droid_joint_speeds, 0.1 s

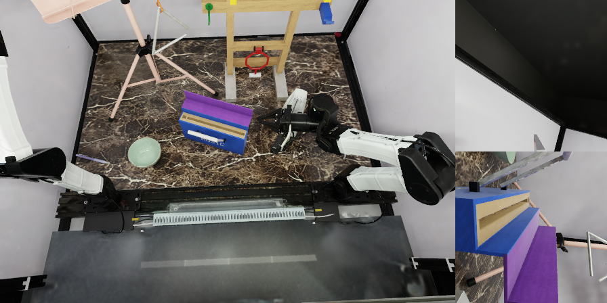R joints 37 68 21 37 -43 -100, 205 -119 181, 21 97 -14, 1 14 99, 0. L joints 1 87 127 10 24 -54, 308 340 759, 60 -40 70, -76 -54 35, 5. Camera -189 -3 878, 38 -1 -92, -4 -100 -1

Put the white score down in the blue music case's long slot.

[0.00, 0.00, 0.00, 0.00, 0.00, 0.00, 1.00, -0.29, -0.24, -0.22, -0.43, 0.07, 0.68, 1.00]
